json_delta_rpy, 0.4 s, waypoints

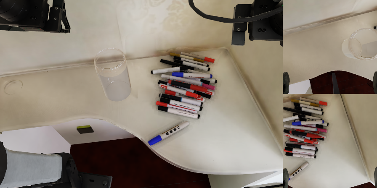R 275 -178 323, 48 -1 -88, -1 -100 1, 98. L 276 279 326, 50 1 -87, 1 -100 0, 98. Camera -57 -6 600, 54 13 -83, 15 -99 -6

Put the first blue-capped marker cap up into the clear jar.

{"right": {"position": {"x": 23.8, "y": 2.9, "z": -27.1}, "rotation": {"roll": -2.0, "pitch": 0.3, "yaw": 7.1}, "grip": 0.36}, "left": {"position": {"x": -13.1, "y": -20.3, "z": -28.2}, "rotation": {"roll": -0.7, "pitch": -1.0, "yaw": -4.9}, "grip": 0.38}}
